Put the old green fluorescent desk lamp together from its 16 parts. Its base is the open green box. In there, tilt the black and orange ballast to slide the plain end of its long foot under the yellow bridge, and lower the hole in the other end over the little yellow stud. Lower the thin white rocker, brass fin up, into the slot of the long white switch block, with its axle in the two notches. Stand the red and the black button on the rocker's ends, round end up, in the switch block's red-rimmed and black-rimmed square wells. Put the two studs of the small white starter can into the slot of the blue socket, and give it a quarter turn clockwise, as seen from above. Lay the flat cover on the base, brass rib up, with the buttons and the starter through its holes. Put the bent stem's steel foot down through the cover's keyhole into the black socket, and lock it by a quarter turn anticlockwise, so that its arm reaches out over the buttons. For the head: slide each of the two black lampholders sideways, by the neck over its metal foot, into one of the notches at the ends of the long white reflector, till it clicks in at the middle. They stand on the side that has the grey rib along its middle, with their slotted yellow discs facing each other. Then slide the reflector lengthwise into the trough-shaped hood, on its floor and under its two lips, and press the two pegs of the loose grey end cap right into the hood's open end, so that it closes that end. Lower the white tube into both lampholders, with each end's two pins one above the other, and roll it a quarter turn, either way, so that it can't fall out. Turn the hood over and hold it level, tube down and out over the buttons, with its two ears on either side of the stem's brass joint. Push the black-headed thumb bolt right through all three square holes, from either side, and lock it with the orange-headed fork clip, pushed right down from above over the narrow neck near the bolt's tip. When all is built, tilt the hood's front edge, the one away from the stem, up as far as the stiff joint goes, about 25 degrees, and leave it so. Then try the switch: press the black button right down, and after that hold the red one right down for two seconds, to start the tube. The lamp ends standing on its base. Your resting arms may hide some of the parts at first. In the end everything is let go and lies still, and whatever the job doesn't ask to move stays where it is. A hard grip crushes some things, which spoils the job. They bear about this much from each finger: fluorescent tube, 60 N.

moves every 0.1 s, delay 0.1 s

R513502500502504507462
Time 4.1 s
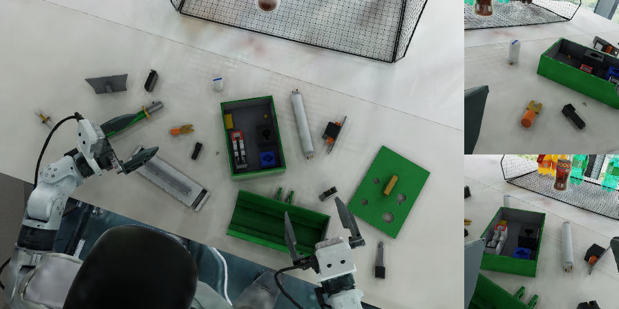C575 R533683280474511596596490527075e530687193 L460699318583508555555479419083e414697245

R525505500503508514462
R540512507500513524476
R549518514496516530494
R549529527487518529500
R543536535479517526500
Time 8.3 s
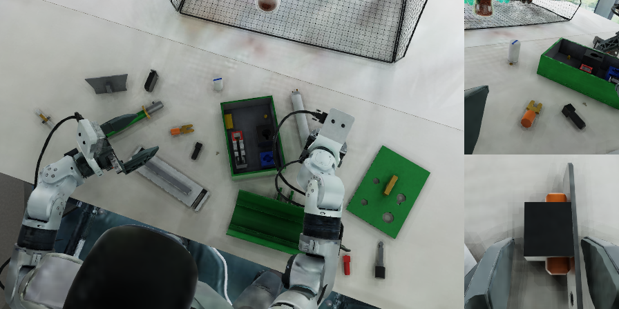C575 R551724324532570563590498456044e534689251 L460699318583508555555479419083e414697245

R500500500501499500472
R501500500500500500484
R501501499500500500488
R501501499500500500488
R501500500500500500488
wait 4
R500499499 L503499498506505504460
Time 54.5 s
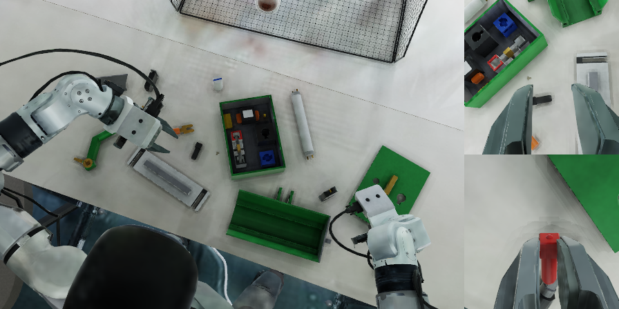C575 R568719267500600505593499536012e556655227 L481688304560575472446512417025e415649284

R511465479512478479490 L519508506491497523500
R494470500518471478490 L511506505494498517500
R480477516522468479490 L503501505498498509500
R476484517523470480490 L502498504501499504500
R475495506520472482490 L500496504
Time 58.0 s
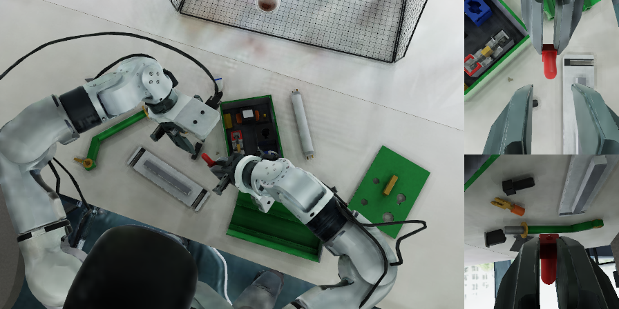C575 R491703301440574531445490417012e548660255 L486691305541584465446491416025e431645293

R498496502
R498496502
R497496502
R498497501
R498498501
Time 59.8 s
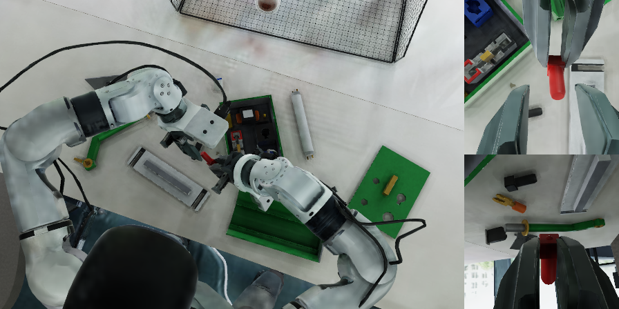C575 R491702302440574531446491417012e548660255 L489697304540586468447493416029e433646293

L502510495
L501508496
L500505496
L500504497
L499503497
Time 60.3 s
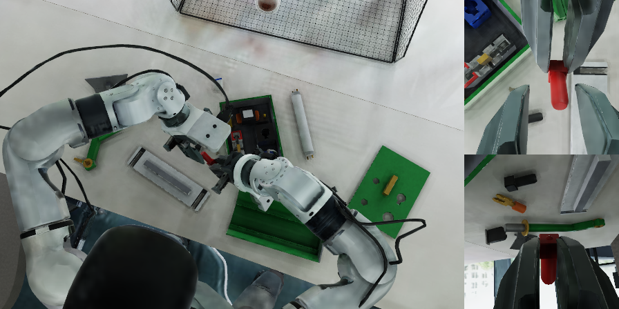C575 R491702302440574531446491417012e548660255 L490698303540586468447493416029e433647294

L499503497
L499503498
L499502498
hold
hold
hold
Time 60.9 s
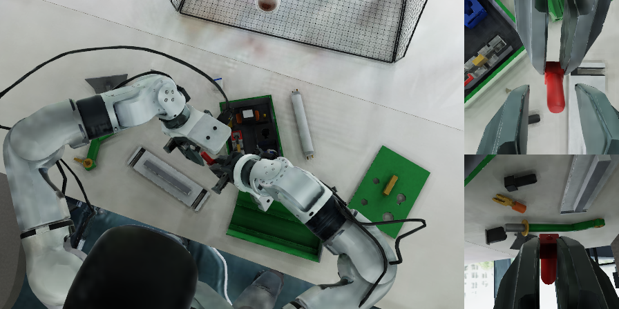C575 R491702302440574531446491417012e548660255 L490699303539586467446492416029e433647294

hold
L500500500500500500471
L500500500500500500471
L500500500500500500485
L500500501500500500491
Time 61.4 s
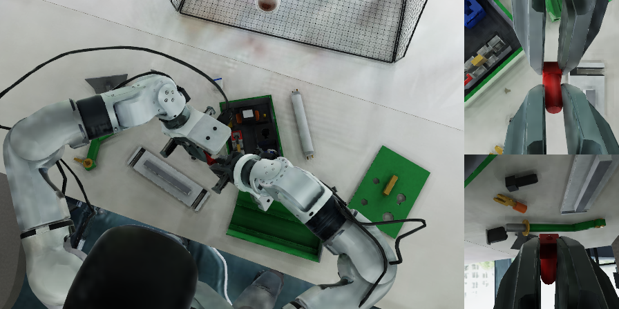C575 R491702302440574532445491417012e548660255 L490699302539586467446492416010e433647294

L500500500500500500491
L500500501500500500491
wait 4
R500499500500500500514
R500500500499500500508
R500500500499500500505
hold
hold
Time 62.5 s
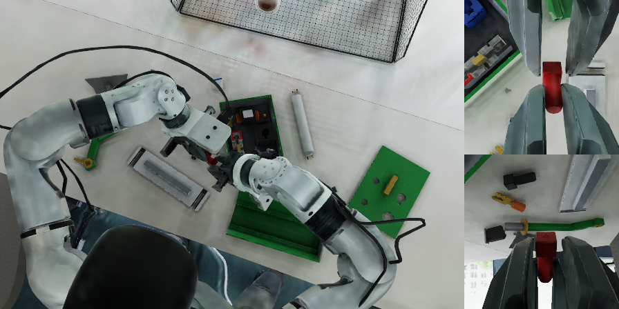C575 R491702302440574531446491416020e548660256 L490699303539586467447492416010e433647294

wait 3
R502497499
R503494498
R505489497
R506486497
R506484496
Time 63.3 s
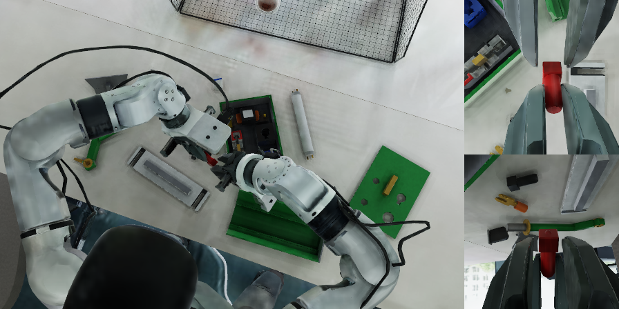C575 R493700301441574531445491417020e549657254 L490699303539586467447492416010e433647294

R506485496e505484493
R521477488495503502500e510476481
R536471480489507504500
R548476472481513508500 L504504505507505502491
R549480471478516511500 L507509511513511504491
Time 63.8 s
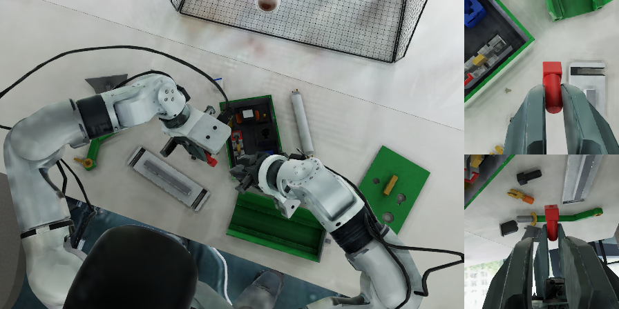C575 R508689294440576527437477426020e554648243 L491700303536587468443494418010e437647294

R553486472478521514500 L511513520521519507491
R555491472479523516500 L513514527525523509491
R557497472483525518500 L513513529527526511491
R558501473486526518500 L511511530528526512491
R554505477491523515500 L511506529528526514491
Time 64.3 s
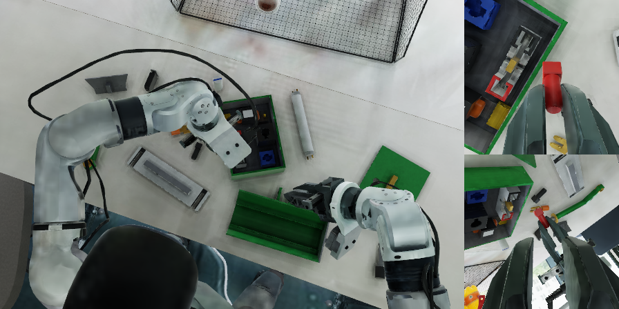C575 R530685283433568529427446459020e556644230 L497706310518598489419508443010e448648295

R548507480494520512500 L511502528528525515491
R536510485497513507500 L509501525525522515491
R527511489499509504500 L506502524522519514491
R516508494499504501500 L503504519517513511491
R510505496499503500500 L501504516513509508491
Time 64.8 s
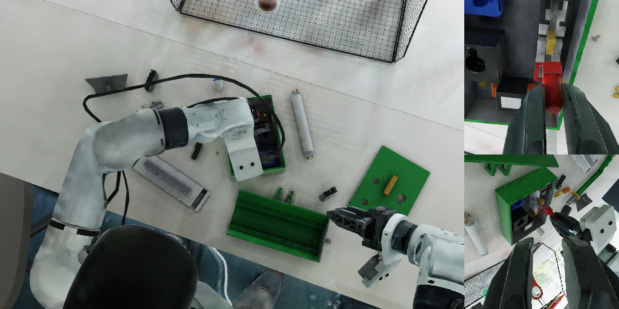C575 R544688277431561539428435475020e556643223 L502710318498598520402502479010e460648293

R506504497 L499501512508503504491
R503503497 L498499509505501502491
R504504497 L497498507
R504504497 L498498505
R503503497 L498498505
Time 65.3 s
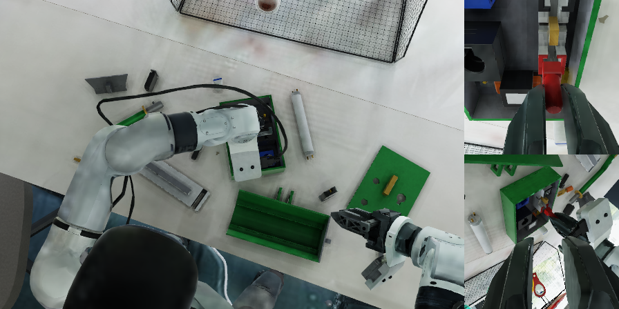C575 R544688277432561540428435476020e556643223 L502711319496597524402501482010e463649292

R502502498 L498498505
L499498504
L500498503
L500499502
hold
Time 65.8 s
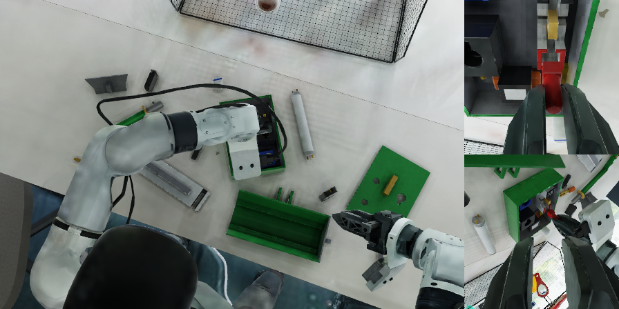C575 R545689277432562540428435477020e556643223 L502710320496597526402501481010e463649292

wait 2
L500503499499500500491
L500506499498500501491
L500505499
L499505499
L498503499
